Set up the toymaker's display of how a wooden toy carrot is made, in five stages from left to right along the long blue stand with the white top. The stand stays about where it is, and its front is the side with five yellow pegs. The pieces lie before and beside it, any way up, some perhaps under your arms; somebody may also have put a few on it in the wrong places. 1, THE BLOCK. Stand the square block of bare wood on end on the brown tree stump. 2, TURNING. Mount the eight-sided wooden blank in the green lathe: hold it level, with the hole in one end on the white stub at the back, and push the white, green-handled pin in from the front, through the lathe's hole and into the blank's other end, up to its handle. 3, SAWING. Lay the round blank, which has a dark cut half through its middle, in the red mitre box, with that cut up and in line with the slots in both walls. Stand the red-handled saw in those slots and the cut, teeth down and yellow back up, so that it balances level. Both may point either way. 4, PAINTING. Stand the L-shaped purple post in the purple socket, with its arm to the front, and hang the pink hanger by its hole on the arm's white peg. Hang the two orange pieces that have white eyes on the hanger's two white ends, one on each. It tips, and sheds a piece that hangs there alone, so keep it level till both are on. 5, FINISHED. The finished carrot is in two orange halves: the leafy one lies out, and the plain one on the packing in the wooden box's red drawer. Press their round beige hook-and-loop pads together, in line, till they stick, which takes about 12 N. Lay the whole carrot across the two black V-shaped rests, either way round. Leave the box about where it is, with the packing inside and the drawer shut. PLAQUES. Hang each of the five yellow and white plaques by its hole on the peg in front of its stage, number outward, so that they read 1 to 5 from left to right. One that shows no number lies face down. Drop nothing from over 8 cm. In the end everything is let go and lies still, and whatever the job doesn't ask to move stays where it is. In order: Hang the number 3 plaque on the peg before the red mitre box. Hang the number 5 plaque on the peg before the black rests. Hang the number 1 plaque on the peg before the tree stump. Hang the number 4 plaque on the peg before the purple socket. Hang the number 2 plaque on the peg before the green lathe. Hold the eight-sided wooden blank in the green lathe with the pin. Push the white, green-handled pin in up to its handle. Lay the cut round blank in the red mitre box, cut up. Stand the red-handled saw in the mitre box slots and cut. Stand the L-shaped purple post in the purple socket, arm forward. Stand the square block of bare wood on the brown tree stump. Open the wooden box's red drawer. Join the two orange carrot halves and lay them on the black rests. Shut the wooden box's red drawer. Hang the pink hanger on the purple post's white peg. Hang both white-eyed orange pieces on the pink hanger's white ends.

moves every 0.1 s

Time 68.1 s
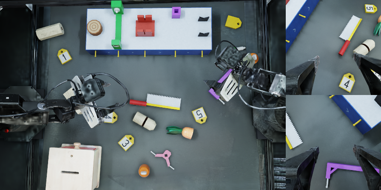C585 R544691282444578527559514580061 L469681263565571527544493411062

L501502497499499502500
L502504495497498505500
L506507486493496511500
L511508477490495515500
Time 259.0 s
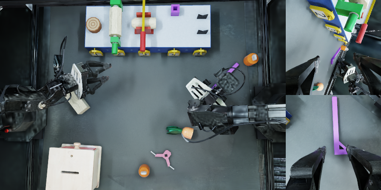C585 R552703270542578545571502430036 L461688283574552543532417545061

R506504501501499496500 L459518477477510514500
R505504500501500497500 L461517477479509516500
R503503500 L462513479480507516500
R502502500 L461514478480507520500
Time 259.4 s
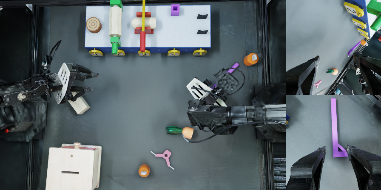C585 R553704270544577546571501430036 L448693274567572519551437559061

L459516477480508524500
L460516479480508528500
L462514480480507530500
L466511483481507530500
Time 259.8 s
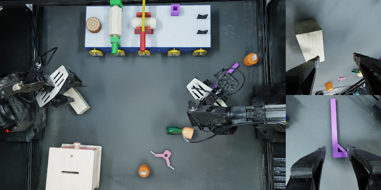C585 R553704270545577546571501430036 L433699265540591494573472563061

L470507486483506528500
L480503492487504521500
L487501496491502515500
L496499499495500508500
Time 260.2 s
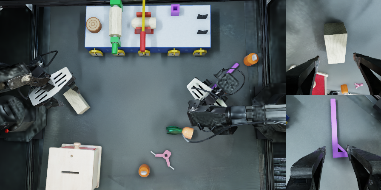C585 R553704270545577546571501430036 L425702261517596479580499560061

L500499502498499503500
L503498502
L503498503
L503499502
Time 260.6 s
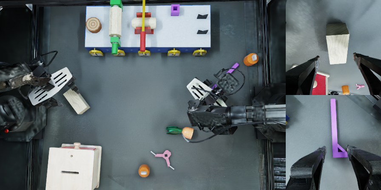C585 R553704270545577546571501430036 L424702261516596479580500560061

L503499502
L502499502
L502499501
hold
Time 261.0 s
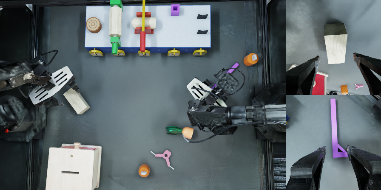C585 R553704270545577546571501430036 L425701262516596478580501560061

hold
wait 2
R502503502 L497505497499500501500
R504507503 L495511495499500502500
R509514508 L496518494
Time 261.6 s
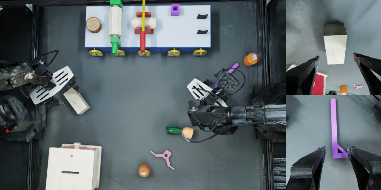C585 R554705270544577547572501431036 L425703262516596478579501561061

R512520512 L497522492
R514522514 L497520492
R514521514 L496516492
R510515510 L499508496
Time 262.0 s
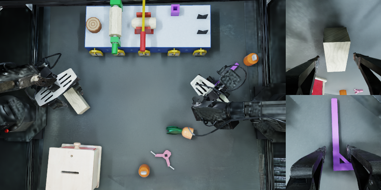C585 R557712274544577547572501431036 L426708261515596478578502562061

R506509507 L501502498500501500500
R504504504
R504503502
R503502501
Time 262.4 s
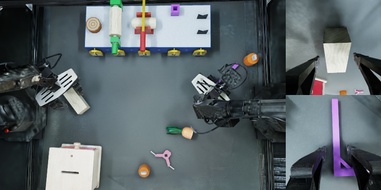C585 R558713275544577547572501431036 L426708261515596477578502562061

R502501501
R502501501
R502501501
hold
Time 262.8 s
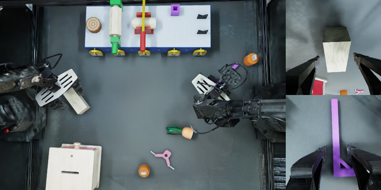C585 R558713275544577547572501431036 L426708260515596478579502562061

hold
R501500501499500499469 L498503498
R501500501500500499469 L495506496499500501500
R501500500500500499482 L495510495
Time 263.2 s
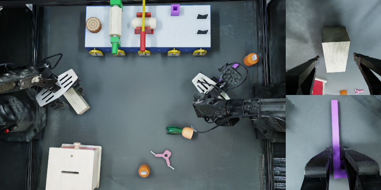C585 R559713276544577547572501430011 L426708260516596478579501562061

R500500499499500500494 L495512494
R500500499499500500494 L496514494
R500500499500500500494 L497514494
L497514494
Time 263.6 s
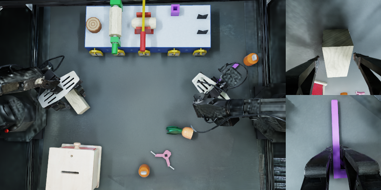C585 R559713276544576547572501430011 L427712259516596478579501562061

L496514494
L496511495
L496508496
R500494500 L498505498500500501471
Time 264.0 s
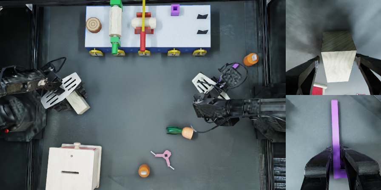C585 R559713276545576546571501430011 L427715259516596478579501562056

R498489500500500502490 L500502500500500501471
R498479501 L499502500500500501482
R498472502 L499501500500500501490
R500474502 L499501500500500501490
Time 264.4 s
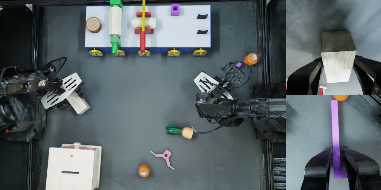C585 R560708275545577546571500430011 L428715259516596478579501561042

R498479502 L498501499500500501490
R498488502500500500490
R497494503
R495497503 L501494501500500499490
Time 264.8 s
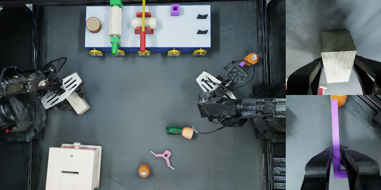C585 R561705275546576545571499430011 L427715259516596478579501561042

R494497503 L503487502501500498490
R493497502 L504477503
R494497502 L504470503501500497490
R494497502 L503474503
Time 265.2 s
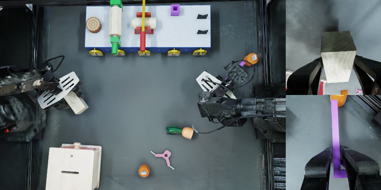C585 R561705275546576545571499430011 L428708259517596479580500560042

R494497503 L503479503
R494498502 L501490502500500500490
R496498502 L499498501500499501490
R498498501
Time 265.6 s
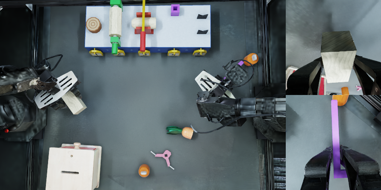C585 R560705276545577546571500430011 L427705259516596479580500560042

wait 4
L502499501
hold
hold
R496492503500500503490 L500498502503502497490
R494486506499502506490 L500495505506504495490
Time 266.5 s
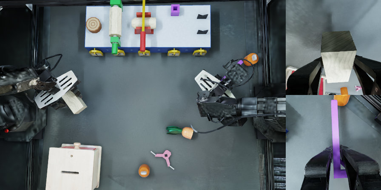C585 R559703276543578546571502430011 L428704260518597481580497560042

R489472515496505511490 L501492511513508490490
R484462522493508516490 L502491517519512487490
R480452530491511521490 L504487523525516484490
R477448535490513525490 L506485527529517482490
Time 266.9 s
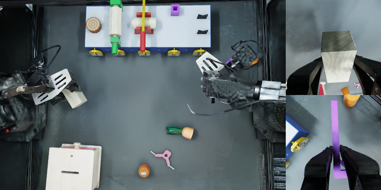C585 R553690284530589535564508423011 L430699267533594501584471546042

R473447539490514529490 L510481532532518483490
R471447542489515531490 L513478535534519483490
R467451544488515533490 L513478537536519487490
R465453546488516535490 L511479539536518489490
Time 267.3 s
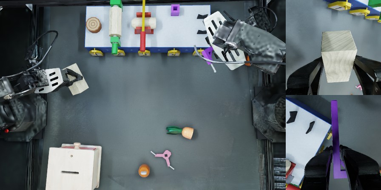C585 R543672299501598518545516412011 L436690279553580528581443509042

R462459549488516537490 L511482541537518493490
R460465550487516537490 L510485544537517497490
R458475551487516538490 L512485545537518500490
R459481552487516538490 L514484546538518501490
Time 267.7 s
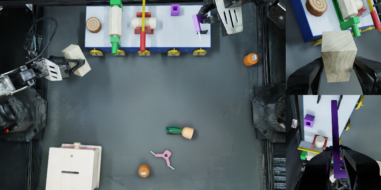C585 R531661315461592506520515403011 L440683295564560547577445467042

R460490552487516537490 L515483548537519502490
R462497551487516536490 L516482549537519503490
R469505543490514530490 L518481551537521504490
R477510535492512523490 L521479553537522503490
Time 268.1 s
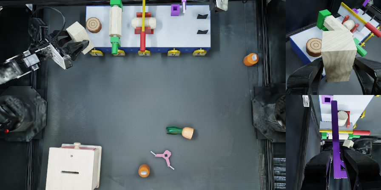C585 R519660331430572504500505400011 L445677312573542554567472431042

R486514521495508514490 L519485548532521502490
R492517510496504507490 L516491542527519501490
R497512503497502503490 L511500529519514500490
R498510501497502502490 L508504519513510499490
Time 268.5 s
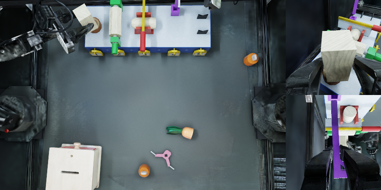C585 R516664334425566504496502400011 L450677325582530548552496415042

R499507501 L505505510507505498490
R499505501 L503503504504503498490
R499505501 L501499503
R499504500 L500495503
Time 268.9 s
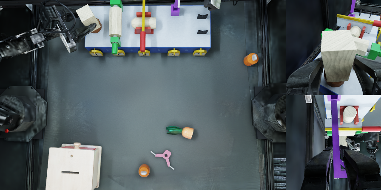C585 R516664334425566505496502400011 L451680326584528546548499412042

R499505501 L500495502
R500503501 L500493503
L500494503
L500496502
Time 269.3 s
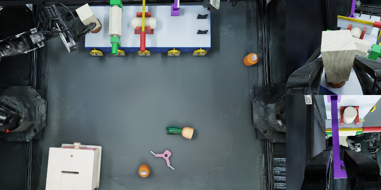C585 R516665335424565505495501400011 L451679327584527546548499412042

L500496501
L500497500
hold
hold
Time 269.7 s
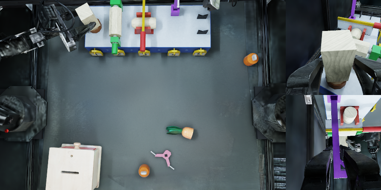C585 R516665335424565505495501400011 L451678327585526547548500412042

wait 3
R500500500 L500500500
R499501499 L500502500
R499503499 L500504500499500501490
R500504500 L499507500
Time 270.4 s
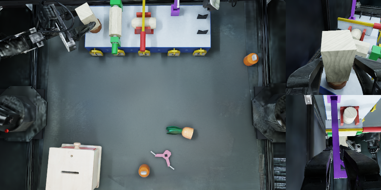C585 R516666335424565505494501400011 L451678327585526547548500412042

R501505499 L499509500
R500504500 L499510501
R500505500 L499508500
R500506500 L499506500
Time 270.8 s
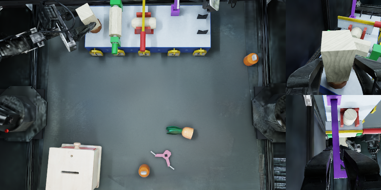C585 R516667335424565505494501400011 L451679327585526546548500412042

R500506499 L499505500
R500506499 L499505500
R500506500 L500505499
R500505500 L500504499
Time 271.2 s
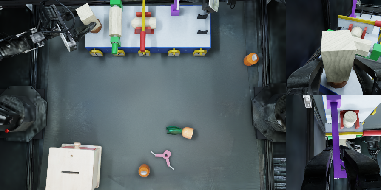C585 R516669335424565505494500400011 L451680327584527547548500412042

R500503500 L500502500
hold
L500502499
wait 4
R500501501 L500500499499501500521
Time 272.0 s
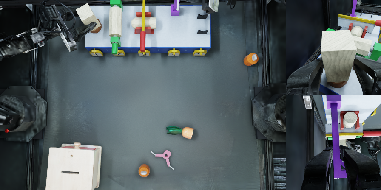C585 R516669335424565505494500400011 L451680327584527546548499412045

R500502500 L500500500499500500521
R500504499 L500499500500500500515
R501507500500500501490
R501509500 L497498497
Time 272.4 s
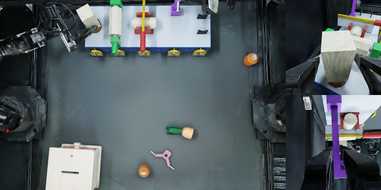C585 R516671334424565505495501400011 L451680327584527546548499412061

R501509501499500502490 L495496495
R501508501 L488495492
R501508501 L482496490
R500506501499501502490 L477496487
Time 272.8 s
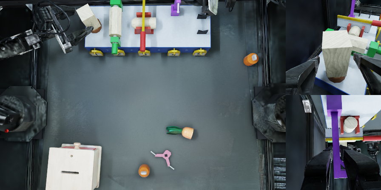C585 R516674335423564504495500400011 L447678325584527546548500412061

R501503501 L475495485
L479497487
L484499489
L492502494
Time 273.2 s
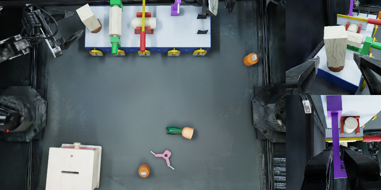C585 R517674335422563504495500400011 L440676321584527547548500412061

L497504499
L499504500
L500504500
R500502500 L499503500
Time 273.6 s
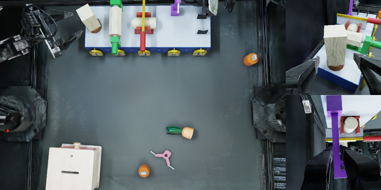C585 R517674335422562504494500400011 L440677321584527546548500412061

L499503499
L499502500
L500503499
L500502500
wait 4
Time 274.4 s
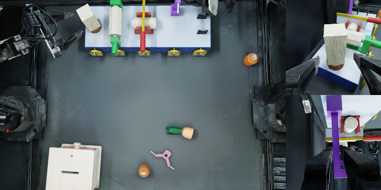C585 R516674335422562504494500400011 L440677321584527546548500412061

R500501500500499500523 L500498496500503500487
R500500500500500500523 L500497491501506501487
R500501499500499499518 L500492478503514503492
R501496500 L501488467506522504500
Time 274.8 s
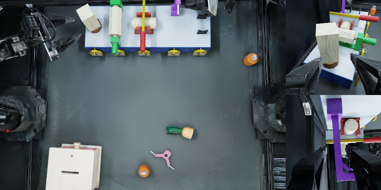C585 R517676335423563504494499400033 L440676316588529537538501408049

R500497500 L499488454507530507500
R500495500 L498489447508535508500
R501489500502500501500 L496493441508538510500
R503485500502500502500 L495496439509540510500
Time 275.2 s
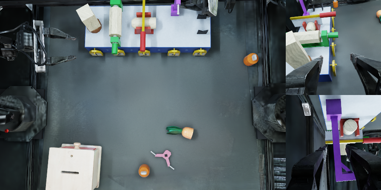C585 R517675334423563503495499400033 L440674296593537501497510401049

R509481500 L494500438508541510500
R514480500 L494502438508541510500
R520479500 L495504437508541510500
R524479499 L496506438508541510500
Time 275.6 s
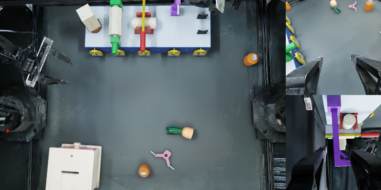C585 R521669334422562504495501400033 L437676273578550462450513414049

R521483498 L495510439508541510500
R516487498 L495513441508541509500
R509496499500500499500 L495516443508539508500
R504503499499500499500 L494518445507538508500
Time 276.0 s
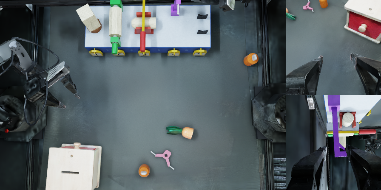C585 R526666335422562504495501400033 L434682251546561436415510448049

R502504499 L495519448507537507500
R501503499 L496521450507536507500
R501503499 L497522455507532506500
R501503499 L498521459506529505500
